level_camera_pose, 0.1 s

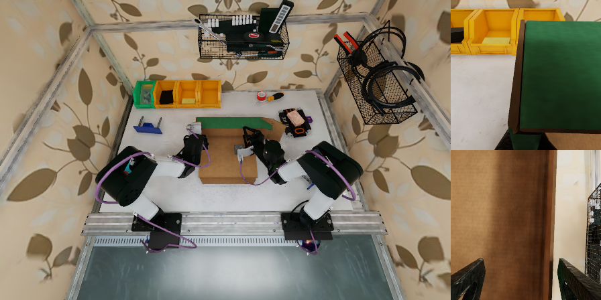R 64 689 469, -52 8 85, -4 -100 7, 54. L -153 722 497, -2 34 94, 100 3 1, 8. Camera 840, -3 87 49, 100 4 0
R516672367448508585496400507054 L462681374498534594600503501008

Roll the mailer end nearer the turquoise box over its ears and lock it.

R518669368452502587499400502054 L463682373501535593600501498000
